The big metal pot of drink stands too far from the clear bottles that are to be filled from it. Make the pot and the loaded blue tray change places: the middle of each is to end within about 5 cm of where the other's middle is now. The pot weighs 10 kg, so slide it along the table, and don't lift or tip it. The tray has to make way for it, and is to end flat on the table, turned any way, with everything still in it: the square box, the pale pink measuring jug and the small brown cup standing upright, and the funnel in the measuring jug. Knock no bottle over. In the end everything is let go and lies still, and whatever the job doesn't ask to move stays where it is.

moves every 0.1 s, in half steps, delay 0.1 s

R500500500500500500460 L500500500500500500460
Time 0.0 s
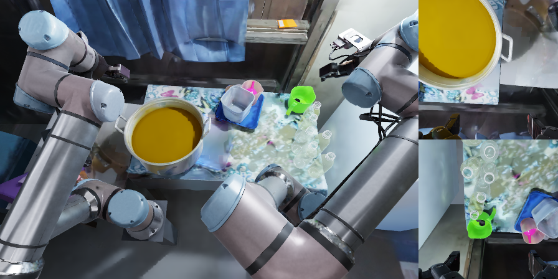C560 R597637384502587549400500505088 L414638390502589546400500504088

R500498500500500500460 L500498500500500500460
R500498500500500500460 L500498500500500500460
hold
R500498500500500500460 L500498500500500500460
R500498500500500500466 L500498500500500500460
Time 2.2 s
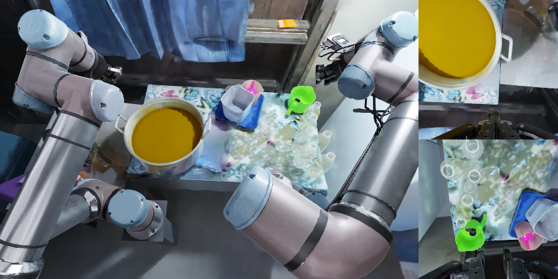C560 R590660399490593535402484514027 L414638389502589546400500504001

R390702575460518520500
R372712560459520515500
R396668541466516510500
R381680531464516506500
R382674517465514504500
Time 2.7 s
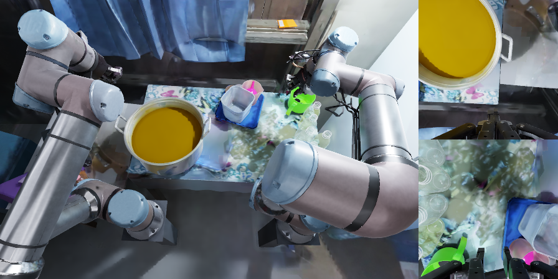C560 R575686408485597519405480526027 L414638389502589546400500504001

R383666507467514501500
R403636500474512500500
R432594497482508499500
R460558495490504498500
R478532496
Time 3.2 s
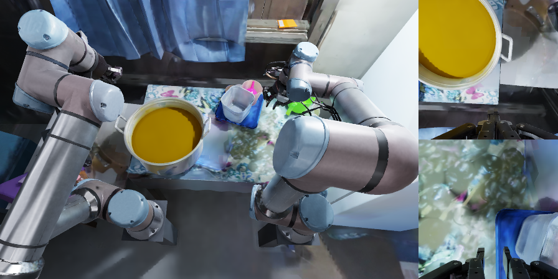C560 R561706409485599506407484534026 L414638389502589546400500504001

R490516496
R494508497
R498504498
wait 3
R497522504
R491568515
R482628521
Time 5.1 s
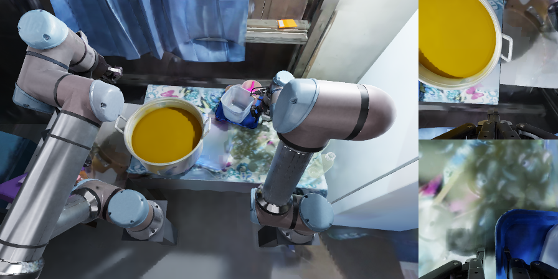C560 R555740412486599506407485533026 L414638389502589546400500504001

hold
hold
R500500500500500500474
R500500500500500500474
R500500500500500500474
R500498500
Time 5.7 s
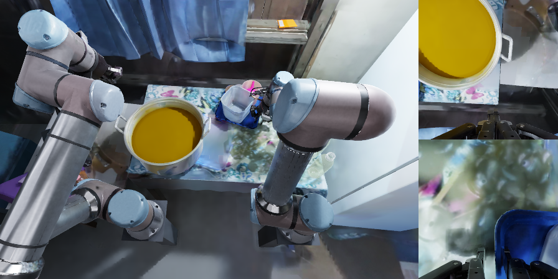C560 R555740412486599505407485533009 L414638389502589546400500504001

R500498500500500500487
hold
hold
hold
R500490498
R502480498
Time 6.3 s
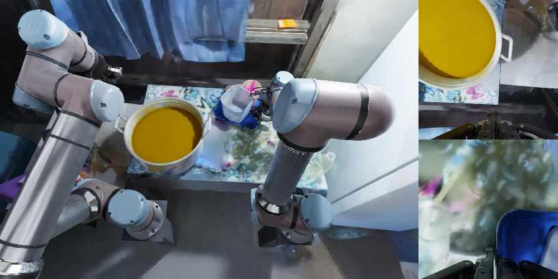C560 R555740412486599505407485533005 L414638389502589546400500504001

R507460495
R512440492
R518414487
R524392480
R531372473
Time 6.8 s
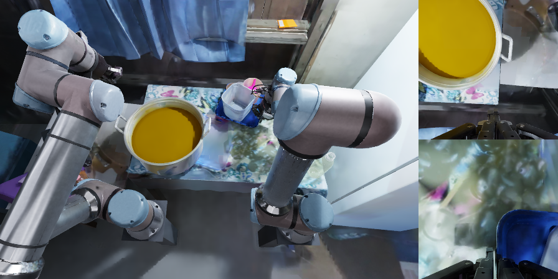C560 R556732410486599505407485533005 L414638389502589546400500504001

R538358466
R543348461
R548344455
R549342451
R551344450
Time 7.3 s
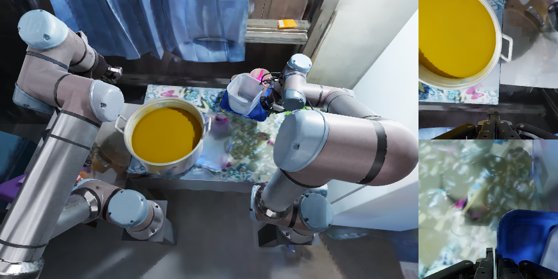C560 R562710404486599505407485533005 L414638389502589546400500504001

R551348450
R551354450
R549364451
R546372453
R541386458
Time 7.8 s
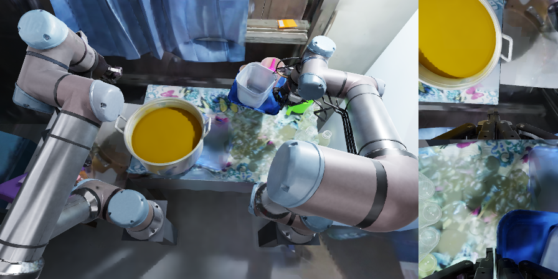C560 R570687396486599505407485533005 L414638389502589546400500504001

R539396462
R534412467
R529424472
R524440478
R519452483
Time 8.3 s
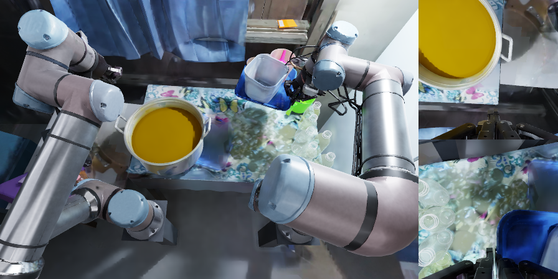C560 R575675391485599505407485533005 L414638389502589546400500504001

R514468488
R509480493
R507488497
R504492501
R504496501
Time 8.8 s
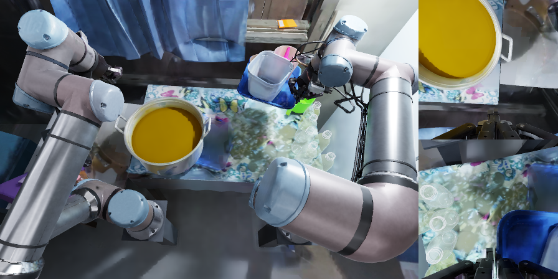C560 R576671389485599505407485533005 L414638389502589546400500504001

R502496502
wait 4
L491518490496496497500
L474564463488486490500
L448630422473472477500
L430694375462454463500
L440670387467460466500
